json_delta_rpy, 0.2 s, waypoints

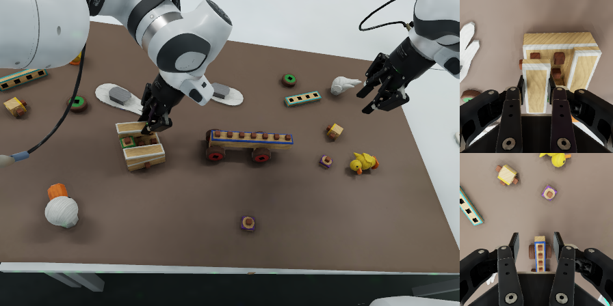R 481 -403 231, -1 18 -98, -100 0 1, 47. L 473 118 71, -20 45 -87, -93 -37 2, 31. Camera 8 11 714, 52 -15 -84, -2 -99 16

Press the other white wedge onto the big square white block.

{"right": {"position": {"x": -0.1, "y": 0.0, "z": 0.0}}, "left": {"position": {"x": -0.3, "y": -0.1, "z": -4.9}, "rotation": {"roll": -0.5, "pitch": -1.5, "yaw": 0.5}, "grip": 0.00}}
